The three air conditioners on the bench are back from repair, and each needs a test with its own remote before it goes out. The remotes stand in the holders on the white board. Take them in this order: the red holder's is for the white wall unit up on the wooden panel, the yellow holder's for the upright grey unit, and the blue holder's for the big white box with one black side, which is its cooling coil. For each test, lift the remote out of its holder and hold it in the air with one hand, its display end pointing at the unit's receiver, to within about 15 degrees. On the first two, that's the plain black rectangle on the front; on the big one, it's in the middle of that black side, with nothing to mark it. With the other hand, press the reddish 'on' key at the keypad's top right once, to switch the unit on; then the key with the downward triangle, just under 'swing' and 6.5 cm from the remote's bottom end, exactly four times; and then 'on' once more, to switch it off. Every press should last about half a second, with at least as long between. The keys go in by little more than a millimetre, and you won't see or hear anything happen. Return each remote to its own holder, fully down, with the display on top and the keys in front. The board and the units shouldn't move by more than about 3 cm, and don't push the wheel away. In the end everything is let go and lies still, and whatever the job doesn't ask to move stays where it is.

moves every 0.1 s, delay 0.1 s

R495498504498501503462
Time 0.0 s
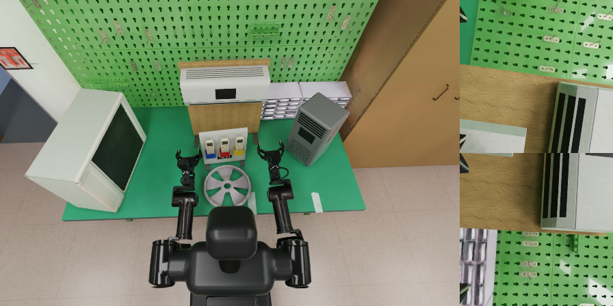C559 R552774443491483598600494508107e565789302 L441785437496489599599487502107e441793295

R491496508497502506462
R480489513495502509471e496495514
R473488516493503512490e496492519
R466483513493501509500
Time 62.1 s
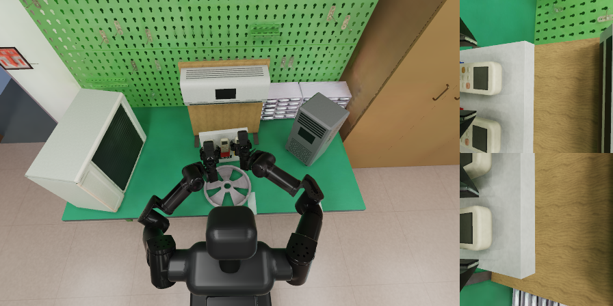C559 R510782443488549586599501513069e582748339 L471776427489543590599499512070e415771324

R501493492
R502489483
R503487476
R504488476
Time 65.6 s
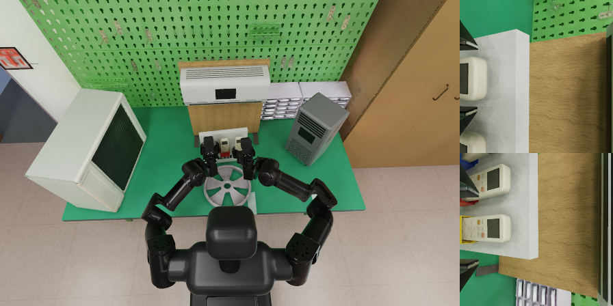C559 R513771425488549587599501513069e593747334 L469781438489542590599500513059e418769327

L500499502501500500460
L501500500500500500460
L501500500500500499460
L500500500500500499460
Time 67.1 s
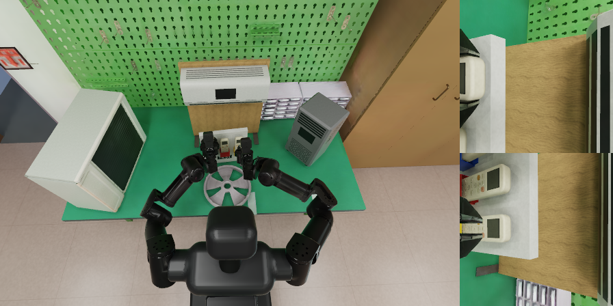C559 R513771425488549587599501513000e593747334 L469768438489542590599500513046e418765330

L501472486
R500501500 L502474478
L502485471501500499490
R495504500504500499500 L504501478497499492490e504517488
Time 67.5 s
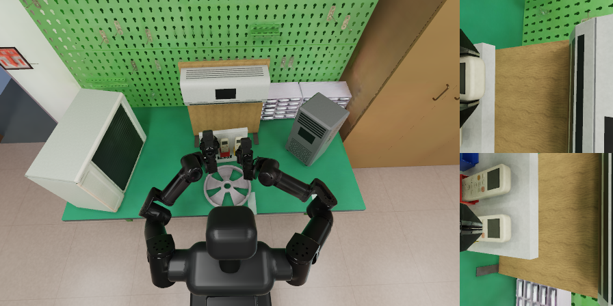C559 R513771425488549587599501513000e593747333 L470761431489542590599500513046e417765330

R491507501508500499500 L504509490494498485490e509518488
R487513497508500499500 L504515495493498482490
R487513497507500499500 L503517496493498483490
R487513496507500499500 L505521495492498483490
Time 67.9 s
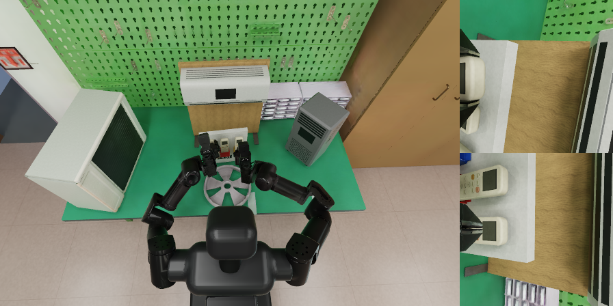C559 R510773426490537592599497512000e591751333 L473765426498551586596478515046e420771326

R488512496508500499500 L506522496491497483490
R488513494508500498500 L506524496491497483490
R488513493508500498500 L506524496492497483490
R488512492508500499500 L506526496492497483490
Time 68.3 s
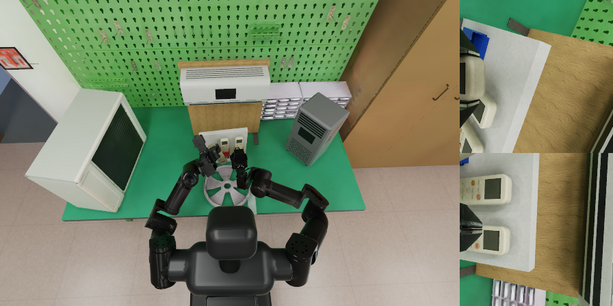C559 R506776424491525597599494510000e588756331 L476774424509560580588457522046e422776321

R489512491508501499500 L506526496492496483490e500509489
R489513490507501498500 L505526498492496483490e498507490
R488513488507500498500 L505526499492496485490
R489512487508500498500 L505525499492496484490
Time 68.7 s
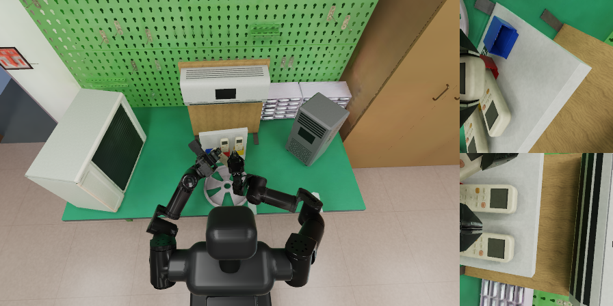C559 R503779421493512599599490508000e584762330 L479784423520564574574440531046e424781316

R489512486508500498500 L507523499493496483490
R489513486507500497500 L505522500493495483490
R490513486506500497500 L506521500493495483490e499505492
R490513486506500497500e490516491 L506518500494495483490e496504492
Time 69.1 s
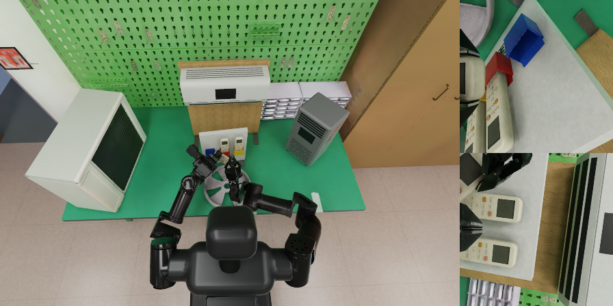C559 R500783416495501600599486506000e581766327 L483792423534564569554427541046e427784312

R491514486506500497500e490516490 L505518499495495484490
R492517488504500497500 L506515499495495483490
R492516490503500497500 L506512499495495484490
R494510494 L503507500497496490490e494501496
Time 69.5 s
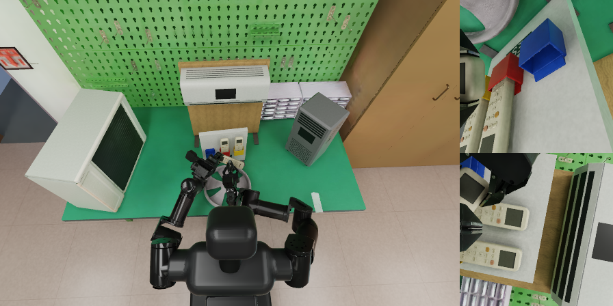C559 R498787412495493600598481504000e578770325 L485797423543560568536420548046e428786309

R494509496501500498500 L502505498498497491490e490500497
R495509498502500497500 L502503498499497492490
R495510497501499497500e494510492 L504503497499497491490
R496508497e496510491 L503502498499498492490
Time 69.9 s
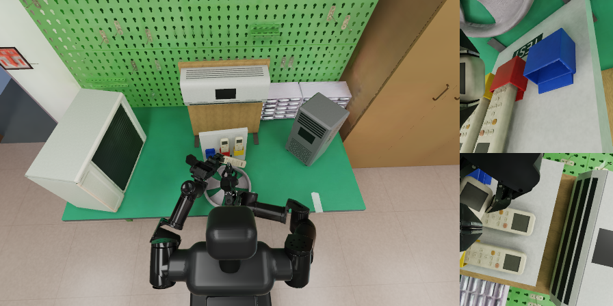C559 R496790411495491599597477503000e576772324 L487799423547555569522417551046e427787307

R498509498500500499500 L502502498499498493490e492499497
R497508499501500498500 L501501498499498493490e489499498
R497507499 L502502497499498494490
R496506499501500499500 L501500498500498495490
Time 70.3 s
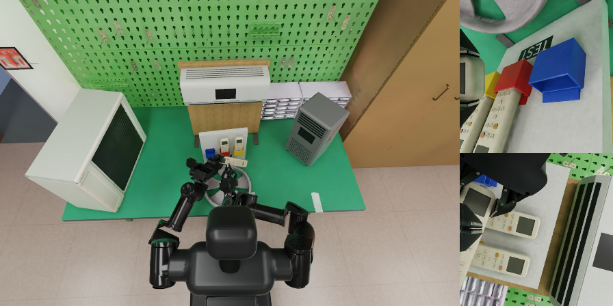C559 R496794410494490599597475503000e575775322 L488800422552550569510416553046e425788305

R497503499
R497501499 Le495498502
R498500499 Le495498503
R498500499 L500498501
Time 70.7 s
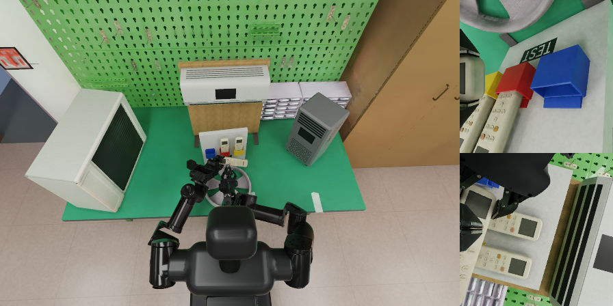C559 R495795410495490599597474502000e574775322 L488800421552549570508416553046e425788304

R498500499 L500498501
R498500499
hold
hold
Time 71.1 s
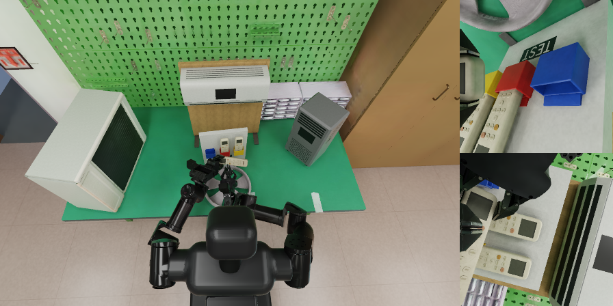C559 R495795410494489599597474503000e574775322 L488800421552549570508416553046e425788304

hold
hold
R500498502500499500500
R500497505500498500500
R501496507500498500500
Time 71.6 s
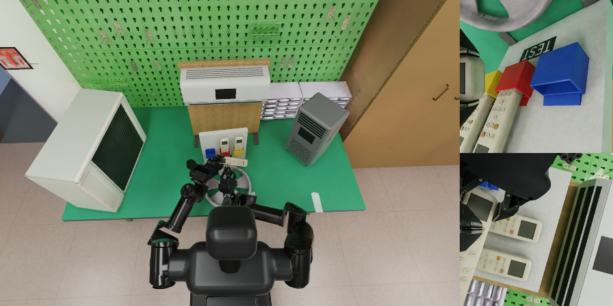C559 R495794410493490599597474504000e574775322 L488800421552549570508416553046e425788304

R502496508
R502495509
R501495509
R500496506
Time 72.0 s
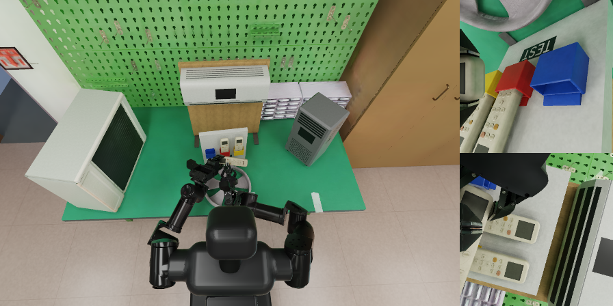C559 R495793413492490599596474505000e574774323 L488800421552549570508416553046e425788304

R500496506
R500496507500499500500
R500495508
R501495509
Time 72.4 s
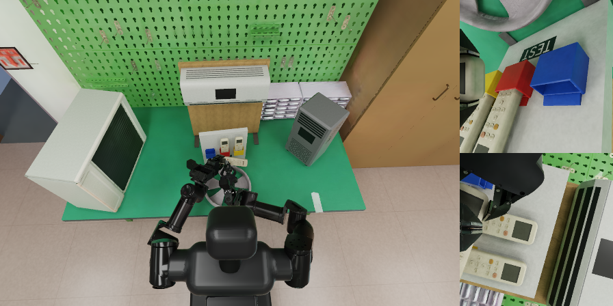C559 R494792415491490599596474506000e573773324 L488800421552549570508416553046e425788304

R501495509
R500496506
R500498504
R500499503
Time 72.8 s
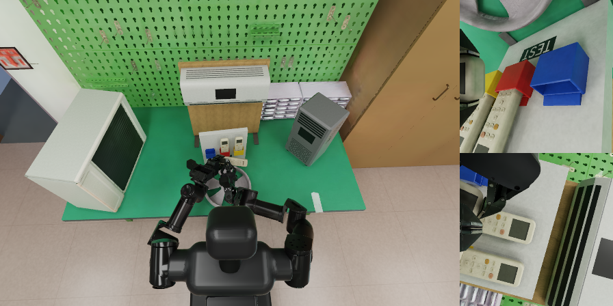C559 R494792417491490599596474506000e573773325 L488800421552549570508416553046e425788304

R501499503
R501499503
R500499503
R500499503
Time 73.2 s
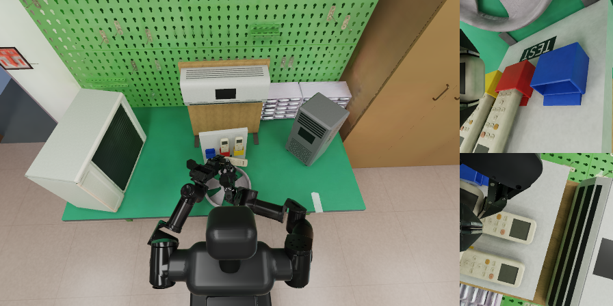C559 R494792418491490599596474506000e573773325 L488800421552549570508416553046e425788304

R500499503
R501499503
R501499503
R501500503
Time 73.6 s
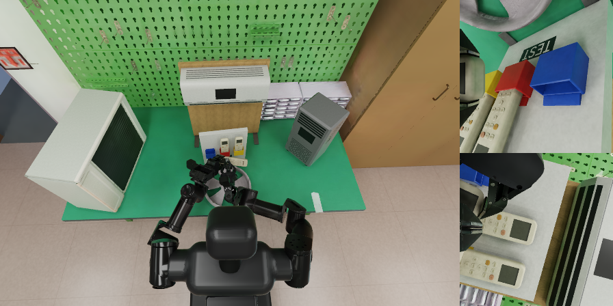C559 R494792418491490599596474506000e572773325 L488800421552549570508416553046e424788305

R501500503
R500500500
hold
hold
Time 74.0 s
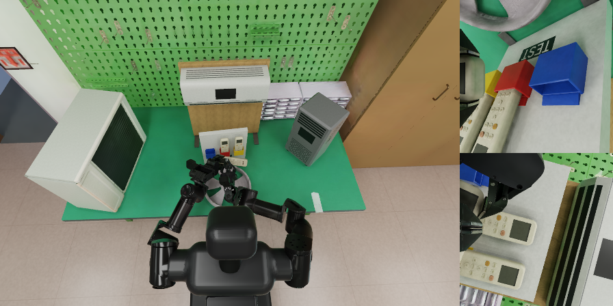C559 R494792418491489599596474506000e572773325 L488800421552549570508416553046e424788305

hold
R499498497
R499496494500501499500
R509499494
R517503494
R520505495500499500500
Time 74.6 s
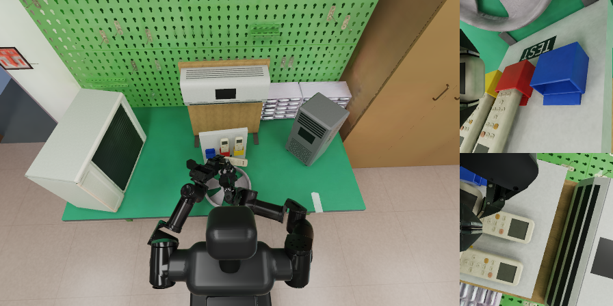C559 R497792416492489599596474505000e574773324 L488800421552549570508416553046e424788305

R516505496
R510503498
R508502498
R507502498
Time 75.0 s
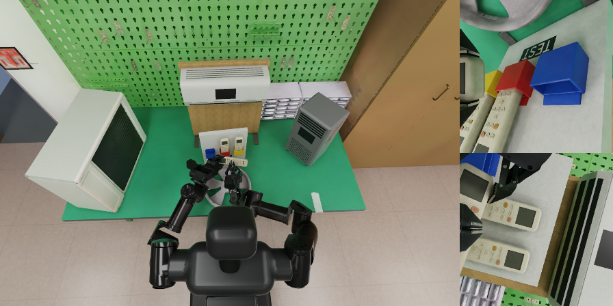C559 R501792415491489599596474506000e579772322 L488800421552549570508416553046e425788305

R509503498500499501500
R508503498
R509503498
R508502498
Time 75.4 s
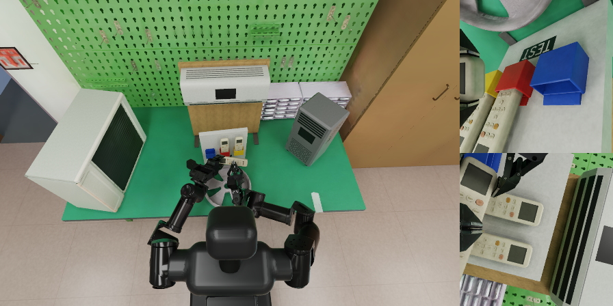C559 R504793415490489599597475507000e581772321 L488800421552549570508416553046e425788305

R505502498
R502501499
hold
hold
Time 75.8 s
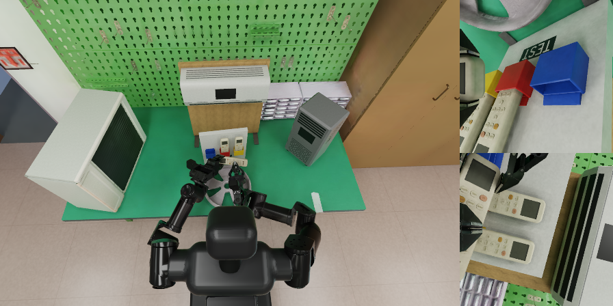C559 R505794414490489599597475507000e582772321 L488800421552549570508416553046e425788305

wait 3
R502502504501501499500
R503503508501502498500
R501502506
R500500503
R500499502
